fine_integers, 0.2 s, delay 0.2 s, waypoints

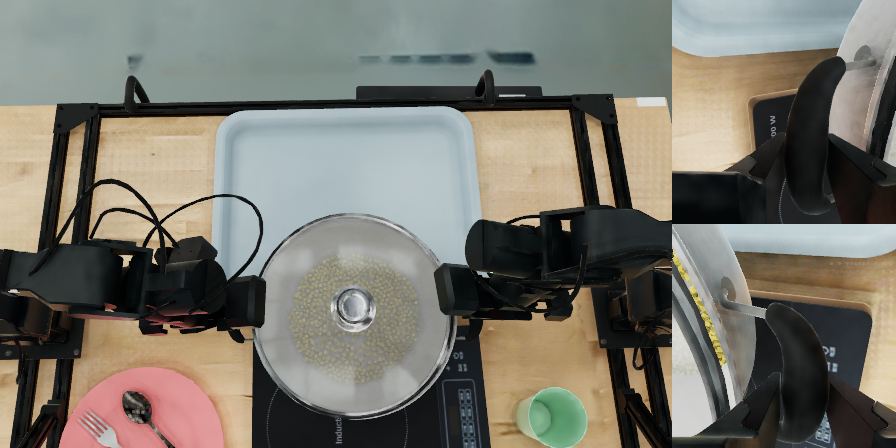R -20 -184 156, -20 35 -91, -1 -93 -36, 20. L -17 144 156, -2 -48 -88, -2 -88 48, 19. Camera -151 7 972, 31 0 -95, -2 -100 0
-2015,-18381,15634,-27607,-397,2832,2040,-1701,14423,15573,26414,-362,-168,1929

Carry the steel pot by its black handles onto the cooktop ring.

-7007,-17461,15822,-27581,-187,3034,0,-6705,15408,15762,26359,-290,-263,0
